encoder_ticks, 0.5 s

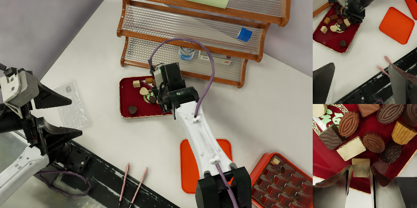R joints 47 134 108 -42 -5 -13, 350 68 26, 20 34 -92, 86 -51 0, 27. L joints -2 35 69 -68 35 5, 135 213 319, 70 -56 -44, -50 -83 24, 86. Camera 150 -2 761, 23 14 -96, 51 -86 0
2584,3572,3277,1573,1988,1900,27,2027,2447,2833,1279,2447,2108,86

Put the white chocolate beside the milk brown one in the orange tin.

2580,3536,3387,1431,1989,1900,16,2027,2447,2833,1279,2447,2108,86
